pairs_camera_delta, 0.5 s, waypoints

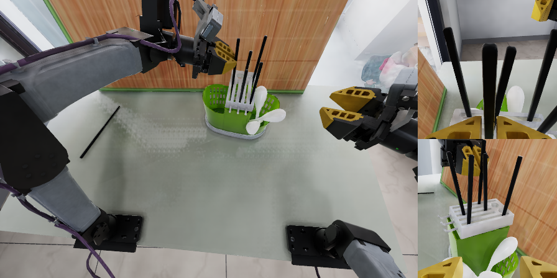R 244 -69 323, -74 -54 39, 64 -74 18, 34. L 55 -189 394, 98 18 8, -14 91 -39, 6. Camera 551, -3 -41 -91

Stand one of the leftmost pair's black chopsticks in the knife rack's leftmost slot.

R: position x=-1 y=+1 z=+0 rotation rx=+0.2 ry=+0.1 rz=-0.4 grip=+1 | L: position x=+3 y=+15 z=+32 rotation rx=-4.4 ry=-1.8 rz=+1.4 grip=-6
